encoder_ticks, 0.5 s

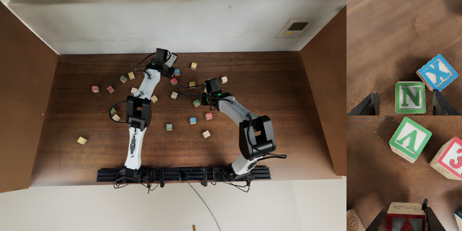R joints 16 108 67 -25 7 17, 416 -155 44, 42 0 -91, 1 -100 1, 29. L joints -15 146 127 -36 9 16, 601 66 55, 50 -30 -81, -52 -85 -1, 46. Camera 38 53 933, 30 0 -95, -1 -100 0
2226,3274,2807,1758,2126,2237,29,1879,3708,3494,1638,2154,2235,46

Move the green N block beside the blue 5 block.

2221,3294,2796,1778,2123,2230,0,1878,3723,3475,1646,2153,2235,45
